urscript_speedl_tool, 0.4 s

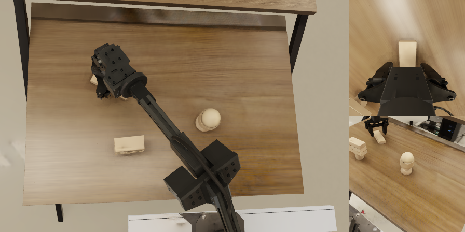R 1 746 222, 1 100 0, 43 0 91, 46. Camera 777, 18 96 20, 98 -19 0

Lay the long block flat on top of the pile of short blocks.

speedl(in_tool([0.002, -0.002, 0.031, 0.00, 0.00, 0.00]), a=5)
rq_move(20)
